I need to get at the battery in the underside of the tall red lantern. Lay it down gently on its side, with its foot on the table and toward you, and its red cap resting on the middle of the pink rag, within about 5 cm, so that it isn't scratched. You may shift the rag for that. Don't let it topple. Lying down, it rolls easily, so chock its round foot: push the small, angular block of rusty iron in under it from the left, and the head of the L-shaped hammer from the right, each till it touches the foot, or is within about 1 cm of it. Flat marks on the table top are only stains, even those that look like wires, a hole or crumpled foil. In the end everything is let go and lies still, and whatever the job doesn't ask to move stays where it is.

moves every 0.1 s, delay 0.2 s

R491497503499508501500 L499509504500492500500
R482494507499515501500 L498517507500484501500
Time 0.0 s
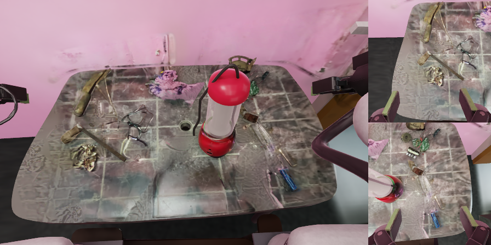C558 R592615348497587549600501505091e587572197 L399615338497587549599498510091e429570191

R474492510498522501500 L498525511500477502500
R471490513498525501500 L497528513500474502500
R473489514497527502494 L496529513500473502500
R474489514496527502494 L495529514501472501500
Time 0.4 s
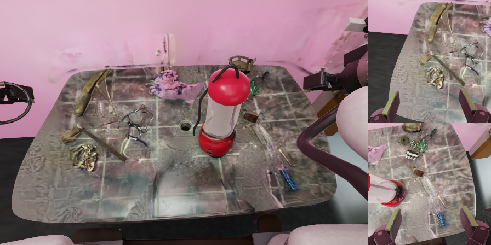C558 R586613349504587549599502489091e584570198 L399620340488587547596499527091e433569193

R474489514496527503493 L495528514501472501495
R473489515496527503500 L496528514501472501495
R472490515496528503500 L496527514501472501495
R471490515496528503500 L496527515501472501500
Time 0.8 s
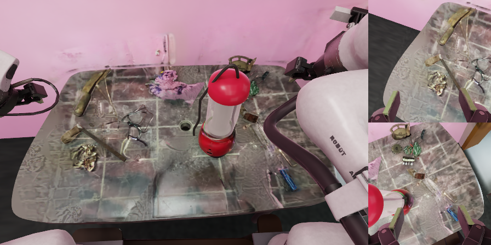C558 R577610352515588545593503464082e575566204 L398629343474587542586501552086e442564201

R471491515496528503500 L496527515501472501500
R470492515496527504500 L497526516501472501500
R469493515496527504493 L498524518501472501500
R467494515496527504493 L498523520502473501500
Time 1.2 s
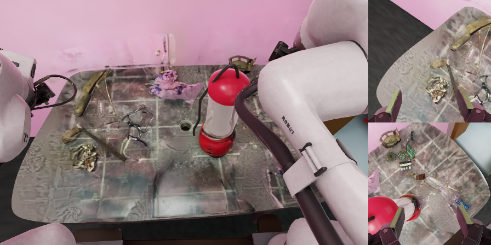C558 R568608355525590537578504437082e565562212 L396640346461586531565502576085e452560214

R465495516496527504490 L498523521502473501500
R463495517496527504500 L498523521501473502500
R462497517496527504493 L499523521501473501495
R461498518496528504500 L499524520501472501495
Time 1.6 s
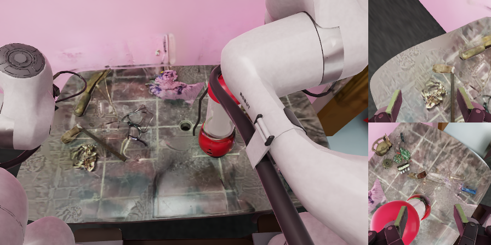C558 R558607358532591527559504419071e559558222 L395648349452585520542503591085e457557228

R460499518496528505493 L499524519500472501495
R459500518496527505500 L500523518500472501500
R459500517496527505493 L500523519500472501500
R459500517496527505500 L501523519500472501500
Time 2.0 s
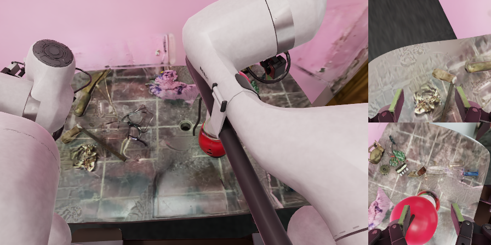C558 R547608362536592517535503406063e554554235 L394657353447584507516503599079e459554244

R459499516496527505493 L501523519500472501500
R459499517496527505500 L501523519500472501500
R471497513497520504500 L501522519501472500500
R483494509498512503500 L501522519501472500500
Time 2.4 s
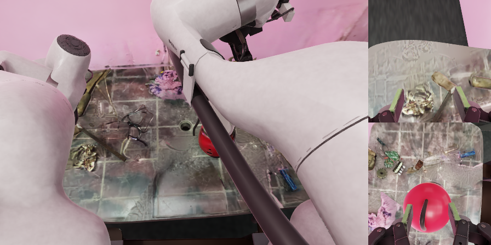C558 R535610365536593505510502400056e553552248 L394666356446583491489503599079e457554260

R493492504498506502500 L501521519501472501495
R497493501499503501500 L501520519501472502495
R498495500 L502521518501472502495
R499497499 L501521517500472503500
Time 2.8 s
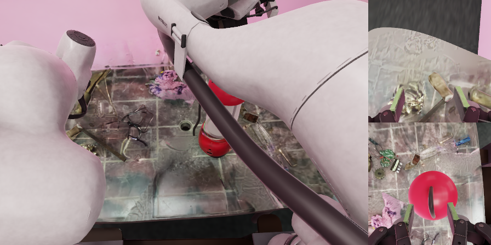C558 R533609367534594502503501400056e553551255 L393674360451584478462503593074e454556276

R500498500 L499523516499472505500
R500499500 L498525517498472506500
L497525517498473507500
L497526517498473507500
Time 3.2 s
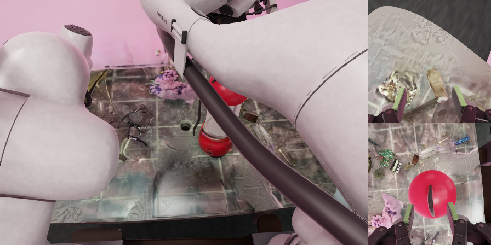C558 R532608367535594501502500400056e554550256 L394681363460585465438503578073e456564288

L496528516498475506500
L497529515498478506500
L497522513498485505500
L497521510498491504500
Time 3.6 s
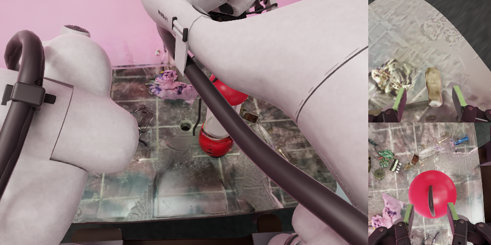C558 R532608367534594501502500400056e554550256 L393688365467584456422502563073e459572298

L499518508499495503500
L500517506499497503500
L500515505500498502500
L499514506
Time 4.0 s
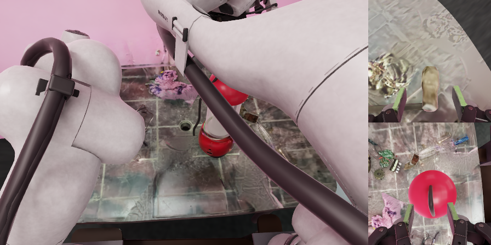C558 R532608367534594501502500400056e554550256 L392695365468582453418501558073e460579303

L498513507
L498513507
L498513507
L498513507
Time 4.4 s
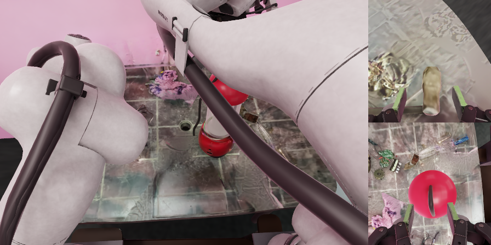C558 R532608367534594501502500400056e554550256 L392697365468582452418501557073e461581305

L498510507
L498507507
L498505508
L499504508
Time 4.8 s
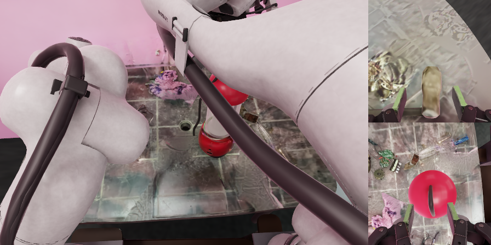C558 R532608367534594501502500400056e554550256 L392699364468582452418501557073e461582305

L499504507
L499503505
L499502503
hold
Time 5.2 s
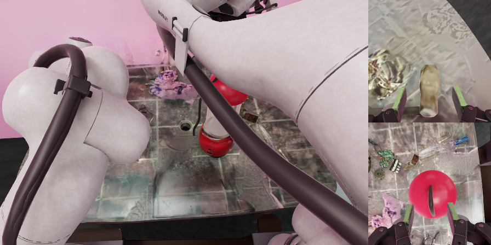C558 R532608367534594501502500400056e554550256 L392700366468582453418500557073e461583306

hold
hold
hold
hold
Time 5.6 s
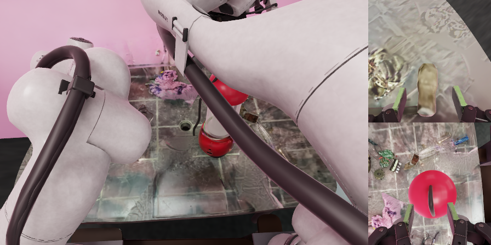C558 R532608367534594501502500400056e554550256 L391701366467582453418500557073e460583307

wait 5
Le488490501
Le476481502
L501498500e464473503
L502496501e455468502
L503494502e451467501
L503495501e450469500
L502497500e450474500
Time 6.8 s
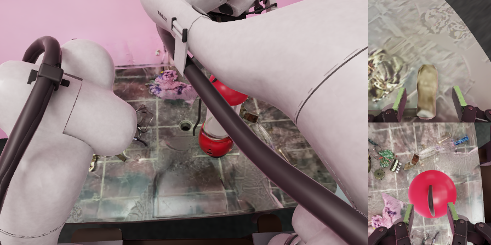C558 R532608367534594501502500400056e554550256 L391701366467581452417500557073e451578308

L502501498
L501504496
L500506495
L500507495498501502500
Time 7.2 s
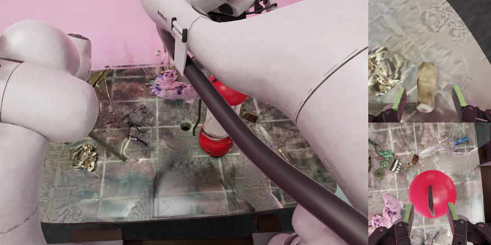C558 R532608367534594501502500400056e554550256 L391699367470583454417501556073e440571307

L499505498
L497502500
L495501502
L495501502
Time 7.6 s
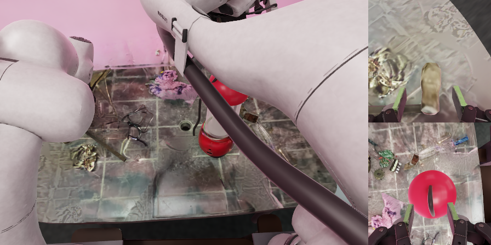C558 R532609367534594501502500400056e554550256 L393700366468582453417500556073e439570307

L496501502
L498501503
L500500504
L501500504
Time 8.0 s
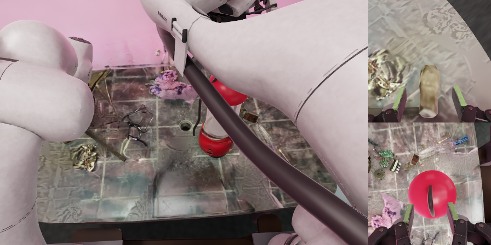C558 R532609367534594501502500400056e554550256 L391700365468582452417500556073e439570307

L501500503
hold
hold
hold
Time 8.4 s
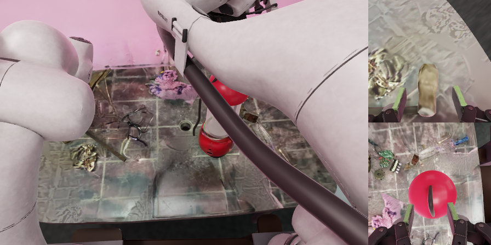C558 R532608367534594501502500400056e554550256 L391701367468582453417500556073e439571307

hold
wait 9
R488508501499506500500
R475516501498511500500
R472518501498513500500
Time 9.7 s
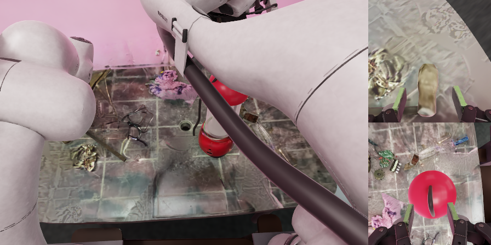C558 R532609367535594501501500400056e553551257 L391701366468582452417500556073e439571307

R465519501497515500500
R461516501497518501500
R465510500497516502500
R464510501497517501500
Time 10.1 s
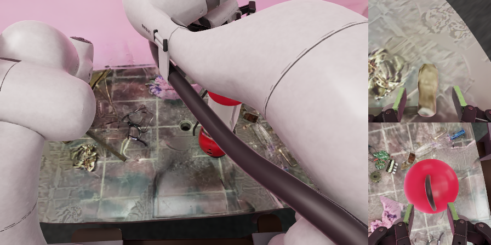C558 R522619367536593494487499401056e548553262 L391701366468582452417500556073e439571307

R462511500497519500500
R465509501497517499500
R463512502498517498500
R460514502498518498500
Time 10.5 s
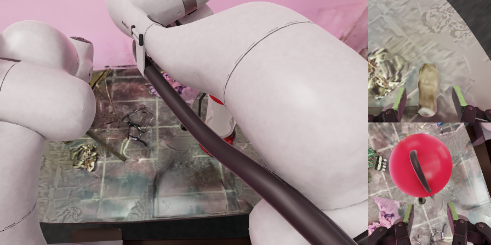C558 R513624366534593486472496404056e541558268 L391701366468582452417500556073e439571307

R464510502498516498500
R462511502498516498500
R460512503497517498500
R463508502497515499500
